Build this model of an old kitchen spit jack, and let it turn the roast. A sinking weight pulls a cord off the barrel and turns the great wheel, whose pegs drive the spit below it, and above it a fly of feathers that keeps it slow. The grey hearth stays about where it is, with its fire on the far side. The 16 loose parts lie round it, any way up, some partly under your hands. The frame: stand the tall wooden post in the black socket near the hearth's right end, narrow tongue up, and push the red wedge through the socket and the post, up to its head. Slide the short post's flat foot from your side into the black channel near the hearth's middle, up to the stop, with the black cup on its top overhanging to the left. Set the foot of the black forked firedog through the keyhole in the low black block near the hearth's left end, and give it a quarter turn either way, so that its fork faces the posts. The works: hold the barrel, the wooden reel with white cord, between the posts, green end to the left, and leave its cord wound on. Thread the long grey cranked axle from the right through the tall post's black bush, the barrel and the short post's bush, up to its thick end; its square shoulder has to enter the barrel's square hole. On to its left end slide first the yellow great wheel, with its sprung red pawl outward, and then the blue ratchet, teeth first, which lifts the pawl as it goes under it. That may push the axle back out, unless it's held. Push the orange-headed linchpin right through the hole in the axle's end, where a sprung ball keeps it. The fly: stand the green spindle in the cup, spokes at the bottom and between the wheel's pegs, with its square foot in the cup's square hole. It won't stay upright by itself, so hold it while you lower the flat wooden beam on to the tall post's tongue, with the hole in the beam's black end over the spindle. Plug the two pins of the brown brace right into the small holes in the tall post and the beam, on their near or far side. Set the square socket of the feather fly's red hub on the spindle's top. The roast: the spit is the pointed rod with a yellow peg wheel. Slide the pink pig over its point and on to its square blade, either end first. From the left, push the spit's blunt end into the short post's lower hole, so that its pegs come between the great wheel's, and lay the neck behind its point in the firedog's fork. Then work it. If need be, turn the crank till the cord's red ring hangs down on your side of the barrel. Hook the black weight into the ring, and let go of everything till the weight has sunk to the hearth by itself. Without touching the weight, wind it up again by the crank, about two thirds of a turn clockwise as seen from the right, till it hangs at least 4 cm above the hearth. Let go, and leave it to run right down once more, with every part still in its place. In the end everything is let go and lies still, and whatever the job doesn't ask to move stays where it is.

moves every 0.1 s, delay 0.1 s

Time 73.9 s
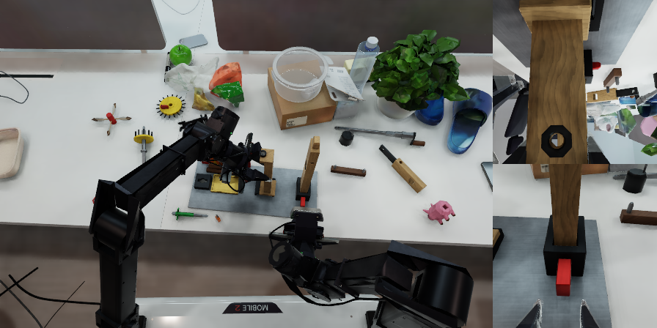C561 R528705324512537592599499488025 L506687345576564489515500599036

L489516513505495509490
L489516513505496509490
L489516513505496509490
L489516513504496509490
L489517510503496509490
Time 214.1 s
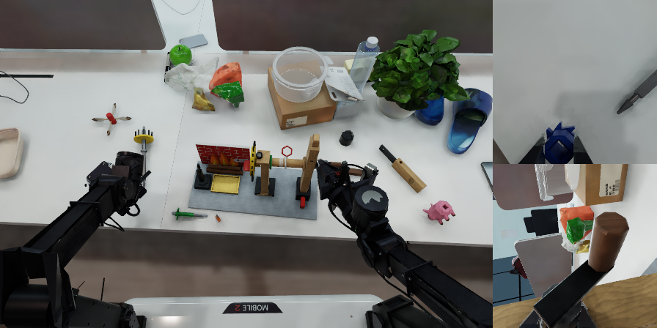C561 R535673344462522590498597475022 L406702337462587531561499579019

L497496498
L498496500
L498496501
L498496501
L498496501
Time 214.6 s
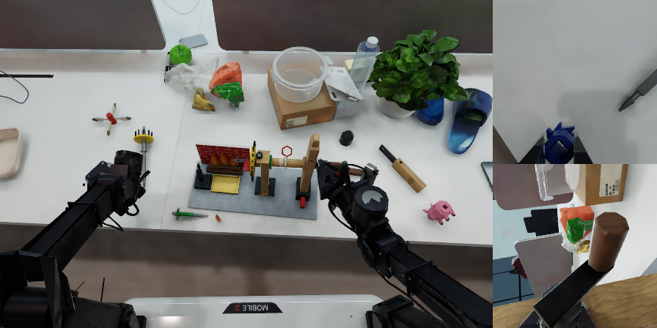C561 R535673344462522590498597475022 L406701336462588529561500579019

L498497501
L498498500
hold
hold
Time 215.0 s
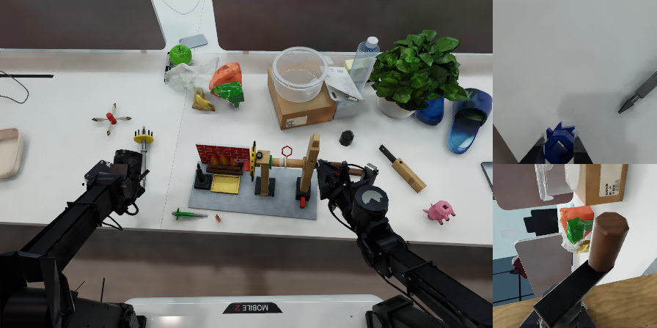C561 R535673344462522590498597475022 L405700336461587530561500580019

hold
hold
L509497502505500494490
L518493504510500487490
L526492506512500482490
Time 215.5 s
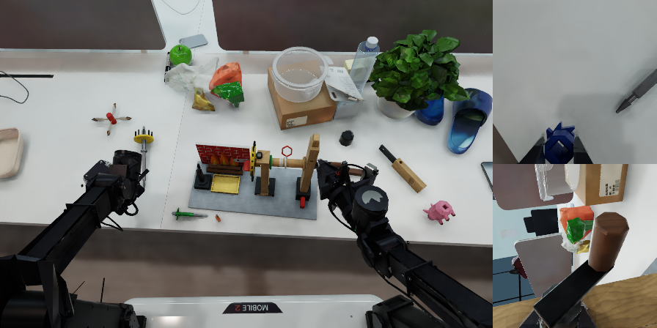C561 R535673344462522590498597475022 L406699336463587533560495580019

L528493507512501480490
L528494507512501479490
L529493508512502479490
L528491508512503479490
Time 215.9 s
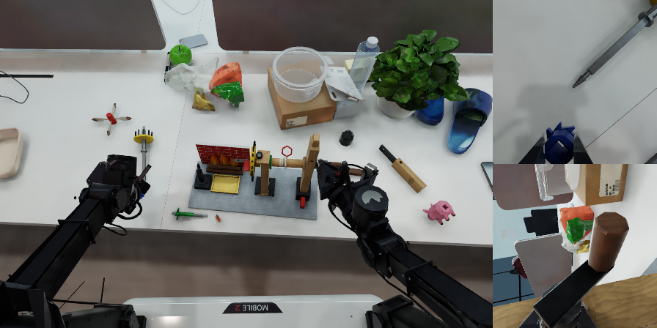C561 R535673344462522590498597475022 L416696338483587546557470577019

L528490508512503479490
L528490508511504479490
L529490509511505479490
L530489509511506479490
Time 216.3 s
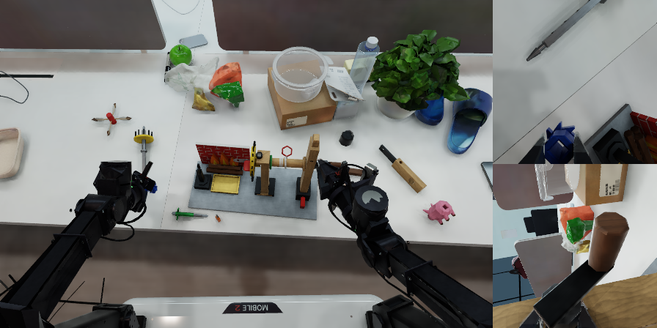C561 R535673344462522590498597475022 L425693341505581558549447569019

L531488508511507479490
L531487508511508479490
L531486508510509479490
L531485508510510479490
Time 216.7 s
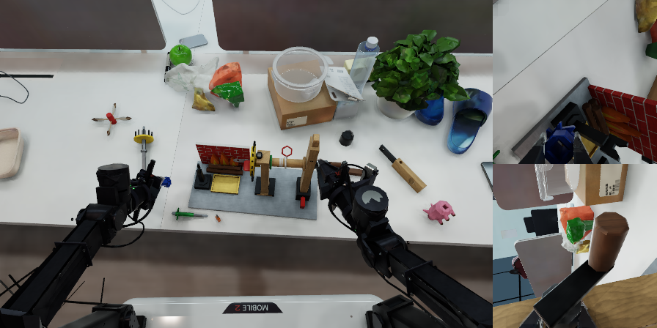C561 R535673344462522590498597475022 L435689343527569567538429559019

L531485508510511480490
L532485507509512480490
L533484506509513480490
L533484505509515481490
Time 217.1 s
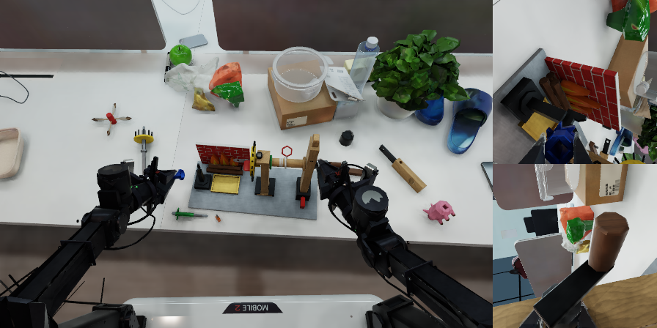C561 R535673344462522590498597475022 L445685346549553569526416547019

L533484504509516482490
L533483504509517483490
L534483503508518483490
L534482502508519484490
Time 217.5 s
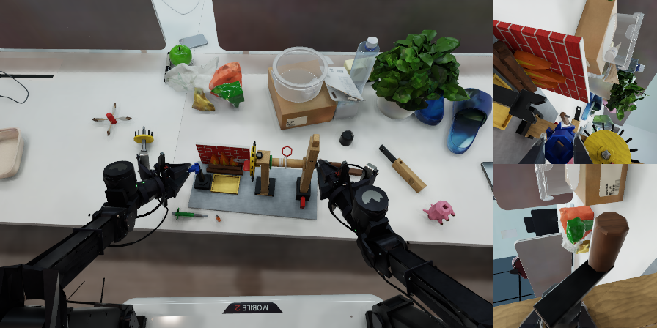C561 R535673344462522590498597475022 L455682349569535563514408536019

L533480502508519485490
L522484500506514490490
L519487499505512492490
L520489499505512493490
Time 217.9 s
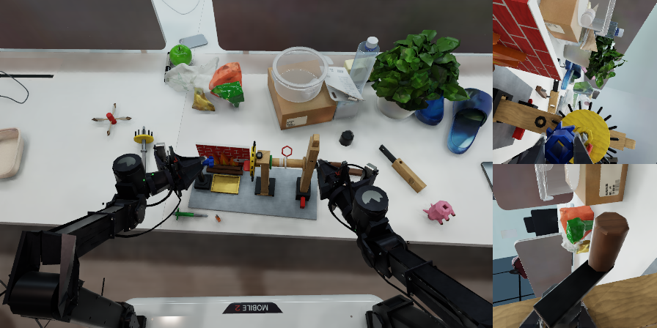C561 R535673344462522590498597475022 L465677351583520552505404528019

L521490498505513493490
L514491497504510495490
L511494496503507497490
L511496495502504498490
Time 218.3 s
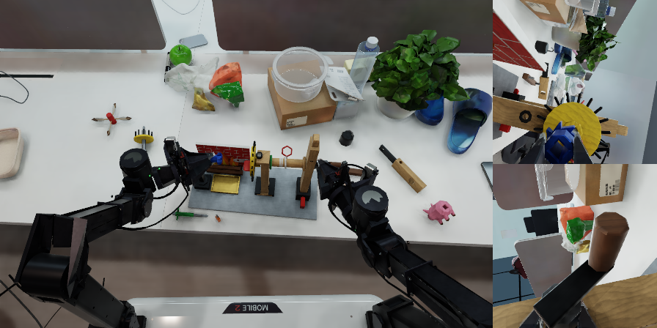C561 R535673344462522590498597475022 L470675352589513544502403525019

L511497495502504498490
L509497497502503499490
L509498497
L509498497
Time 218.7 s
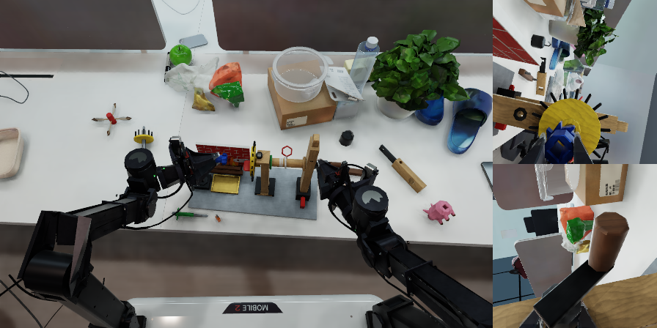C561 R535673344462522590498597475022 L474674351590512542502403524019

L508498497
L505498498
L503499498
L501499498
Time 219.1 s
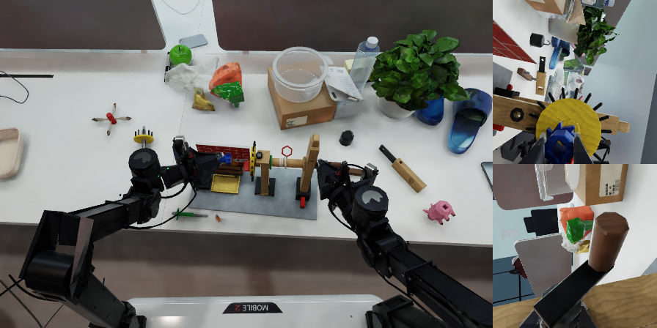C561 R535673344462522590498597475022 L476674351590512542502403524019

L501499498
L501498498
L501498498
L501499498
L501499498
hold
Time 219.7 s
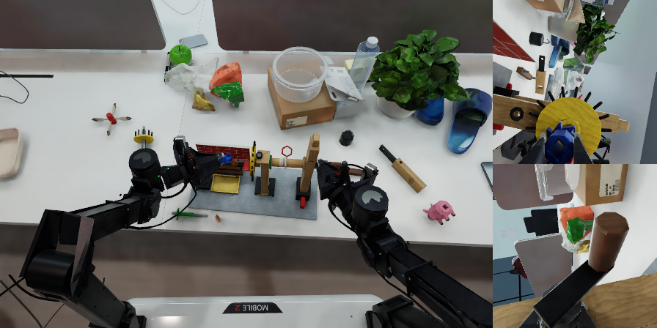C561 R535673344462522590498597475022 L476674351590511541502403523019

hold
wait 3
L501499500
L502499499499500499490
L502500499
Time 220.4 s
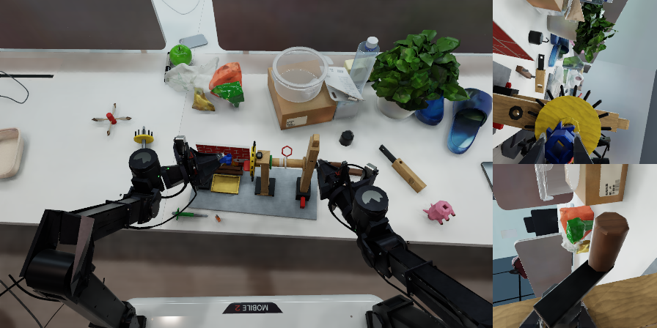C561 R535673344462522590498597475022 L476674351591511541501403523019

L504499499
L507500499
L507501500
L507501501
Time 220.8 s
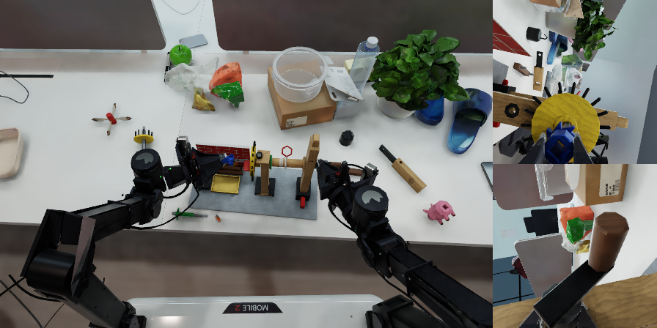C561 R535673344462522590498597475022 L478674350591510540501403523019

L507501501
L507500501
L507500501
L507500501
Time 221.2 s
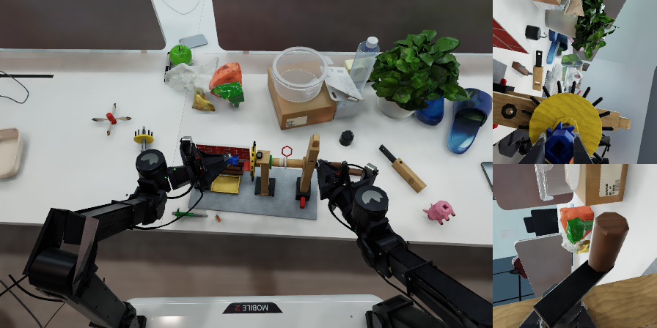C561 R535673344462522590498597475022 L480674350591510540501403523019

L506501501
L506501501
L507500501
L507501501
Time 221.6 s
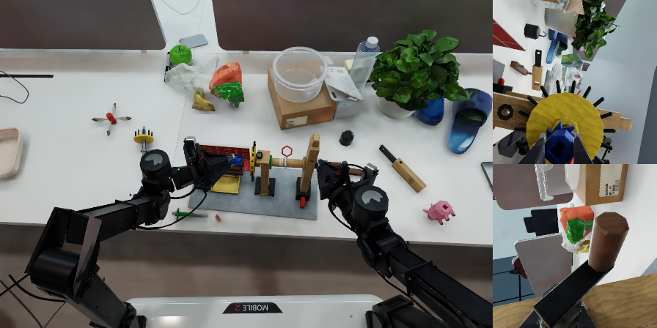C561 R535673344462522590498597475022 L483674349591510540501403523019

L507501501
L508501500
L508501500
L508501500
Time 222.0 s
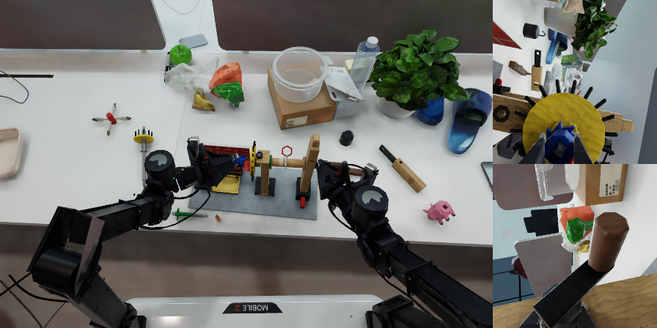C561 R535673344462522590498597475022 L485674349591510540501403523019

L508500500
L508501500
L508501500
L508501500
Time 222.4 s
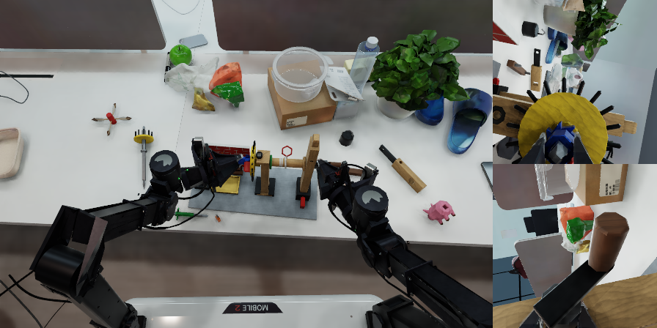C561 R535673344462522590498597475022 L488674349591511540501403523019

L507501500
L506501500
L506500499
L506500499
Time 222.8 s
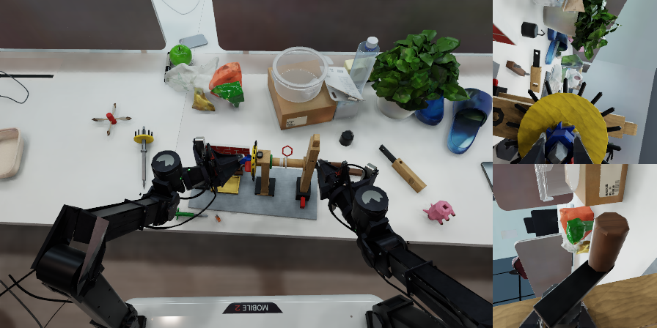C561 R535673344462522590498597475022 L489674349591511541501403523019

L506501498
L505501498
L506500498
L506501498
L506501498
L504501499
L502501500
L502501500500500500515
L502501500500500500515
L502501500500500500512
hold
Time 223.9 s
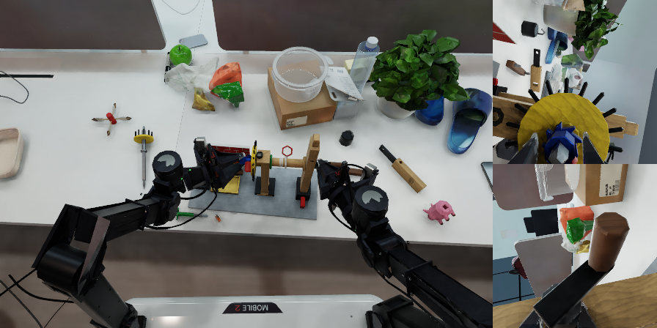C561 R535673344462522590498597475022 L489674349591510541501403523031

hold
hold
hold
hold
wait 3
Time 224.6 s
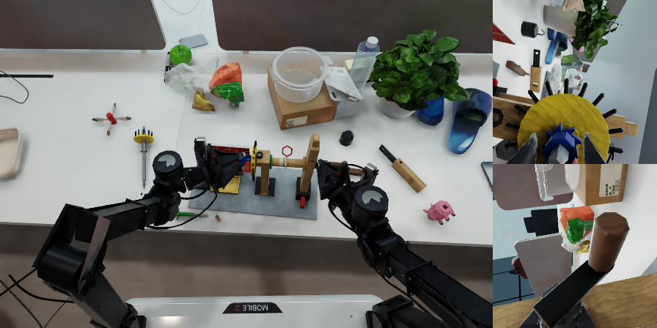C561 R535673344462522590498597475022 L489674349591510541501403523032

L489499495
L478497491
L471496487
L471496486
L480504485506501506500
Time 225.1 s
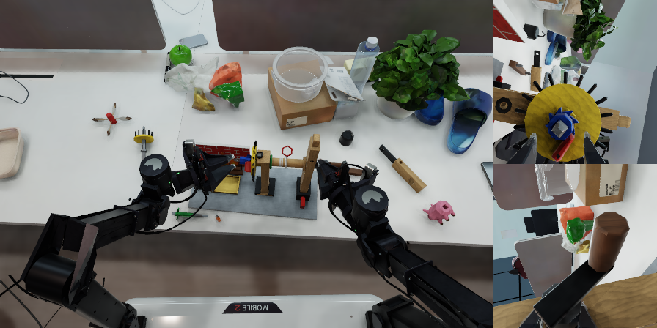C561 R535673344462522590498597475022 L481673347590510542500403523032

L489511486512500512500
L493516487515500516500
L492518488516500517500
L492517488516501517500
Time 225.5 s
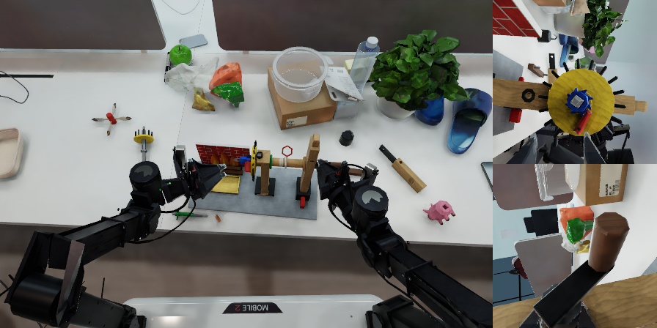C561 R535673344462522590498597475022 L477676342588516544513401510032

L492517488516501517500
L492517489516501517500
L492517489515502518500
L492516489514503518500
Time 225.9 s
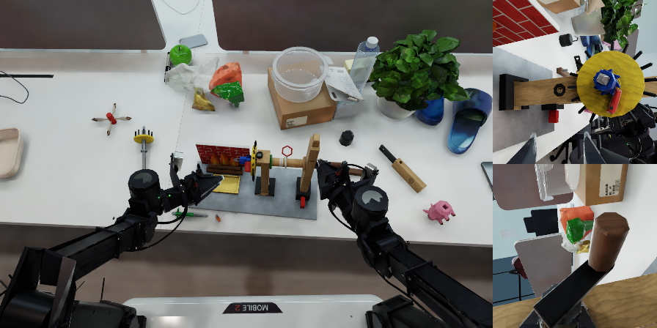C561 R535673344462522590498597475022 L474680338585524547531405493032

L492517488514504518500
L492518488514505519500
L492517488514506519500
L492517488513506519500
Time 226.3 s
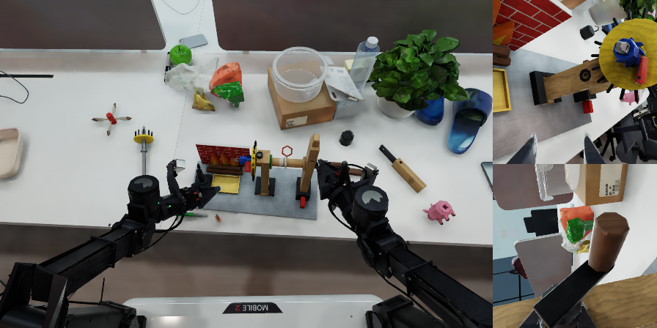C561 R535673344462522590498597475022 L471686334580535548552419473032

L492517488513507518500
L492517487512507518505
L492517487512508519505
L493516488511509519500
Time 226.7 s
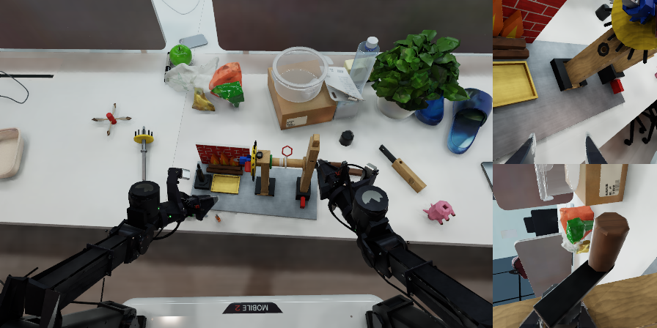C561 R535673344462522590498597475022 L469691330575545548565438457034

L492517488511509519500
L492516488510510518500
L492517487510511518500
L492517487510511518500
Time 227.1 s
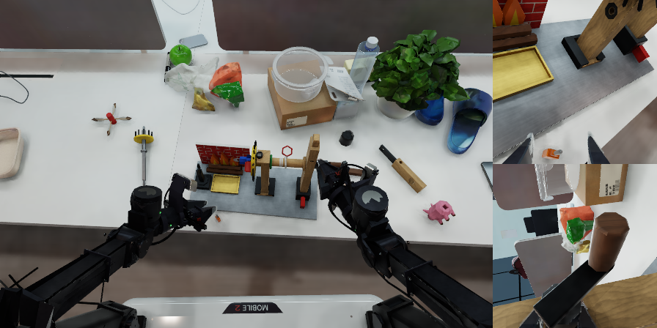C561 R535673344462522590498597475022 L466696327569555547571460442036

L492516487509512518500
L493514489508511517500
L494513489507510514500
L495510491506509511500
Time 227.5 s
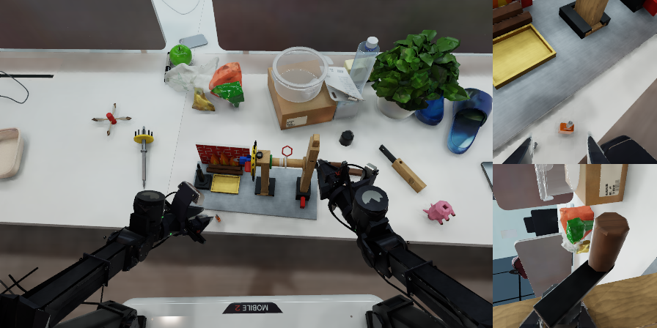C561 R535673344462522590498597475022 L464700323563563545568482429036

L496507493503506507500
L497507494502505507500
L496508493502506508500
L496509492503507509500
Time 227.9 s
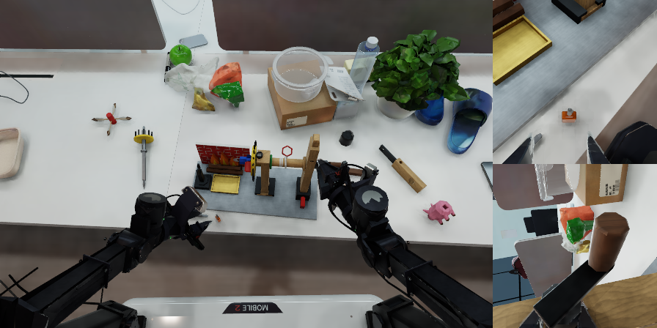C561 R535673344462522590498597475022 L463703321560567543564492423036

L496508492503508509500
L497506494502505506500
L498504496500502503500
L499502497
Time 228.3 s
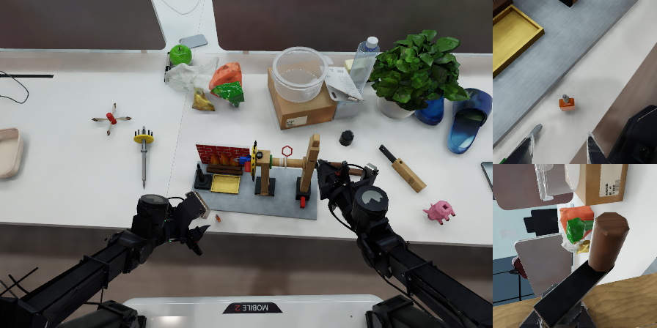C561 R535673344462522590498597475022 L462704320557570542559500419036

L499502497
L499502497
L499502497
L500502497
L500502498
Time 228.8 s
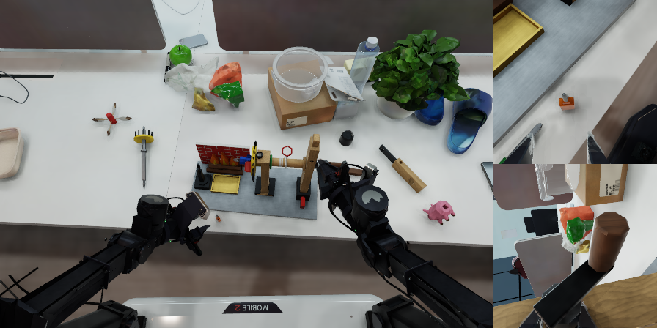C561 R535673344462522590498597475022 L461705320557571542559501419036

hold
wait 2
L506509503502498496495
L511516506504496493495
L512514508506495492500
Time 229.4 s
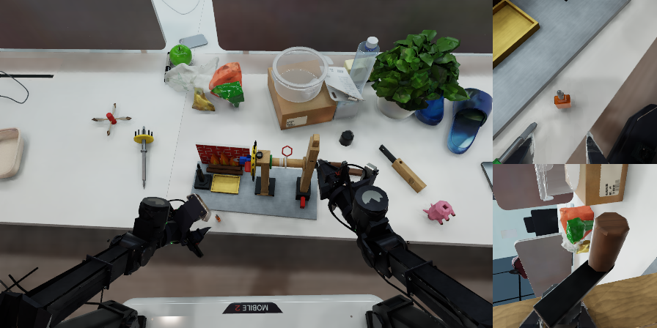C561 R535673344462522590498597475022 L462708319558570542559500419034

L511506512506495493500
L510503512505496495500
L508504510504496496500
L506503508503497497500
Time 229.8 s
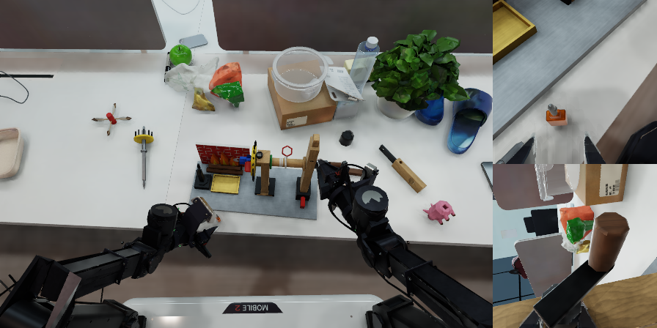C561 R535673344462522590498597475022 L466713321560564548562500422032

L505502508502498498500
L505501508
L506501507
L506502507
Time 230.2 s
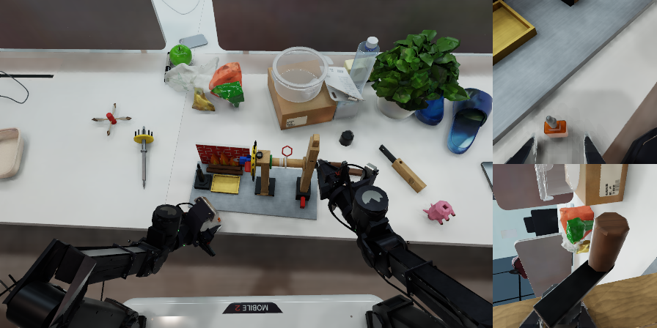C561 R535673344462522590498597475022 L468715323561563549563500422032

L505501507
L502499505501498499468
L500500502500499499468
L500500502500499499481
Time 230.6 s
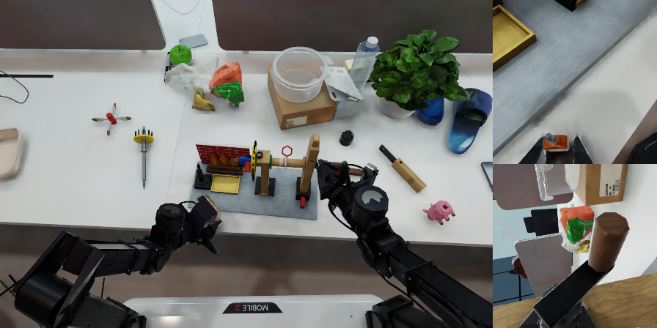C561 R535673344462522590498597475022 L469715324561562550563500423016

L500499502500499500487
L500500501500499500487
L500500501500499500487
hold
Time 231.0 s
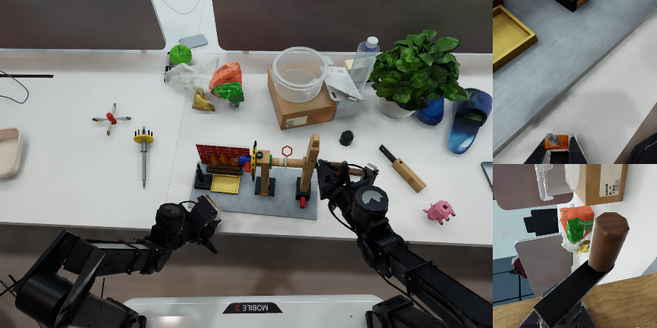C561 R535673344462522590498597475022 L469715325561562550564500423013

hold
hold
hold
L500488500
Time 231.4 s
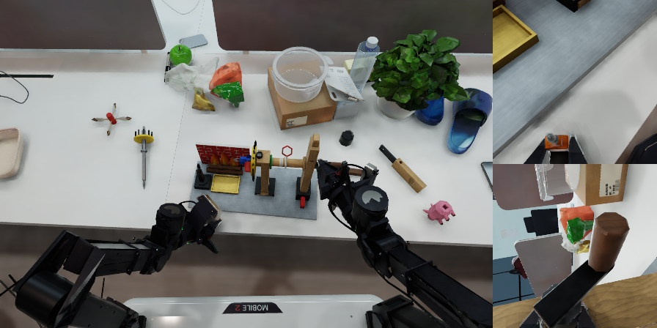C561 R535673344462522590498597475022 L469715325560562550564500423013

L500477500
L500470499
L499473497
L499486496
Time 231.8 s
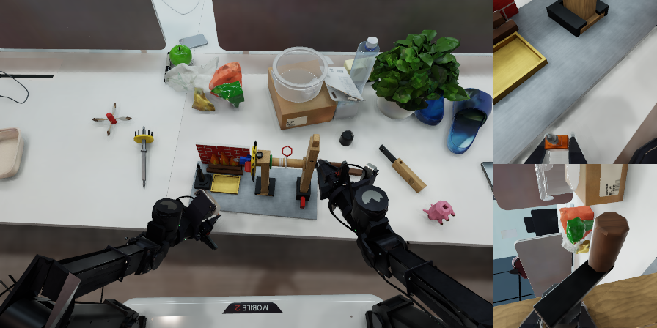C561 R535673344462522590498597475022 L469706325561560552564501423013

L500497497
L500502498
hold
hold
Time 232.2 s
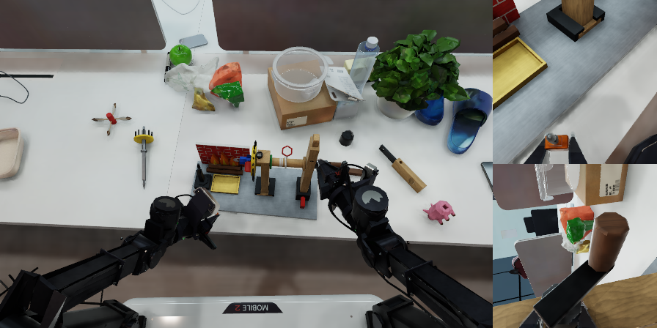C561 R535673344462522590498597475022 L469704325560562551564500423013

hold
L505495509503507502490
L510491519507513505490
L513488522510518506490
L513489520511519506490
